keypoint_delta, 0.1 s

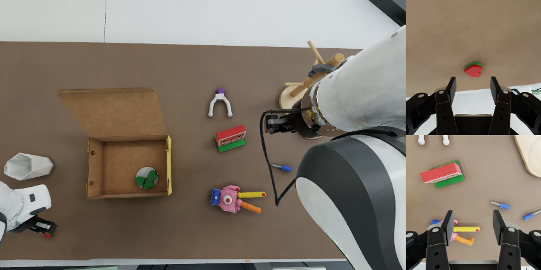R 202 480 90, -1 100 1, 100 1 4, 50. L -487 691 -188, -15 88 -45, 96 3 -27, 54. Camera 751, 2 99 15, 100 -2 0

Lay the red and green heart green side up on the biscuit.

R500500500500500500500500500 L494502487505499498499504508
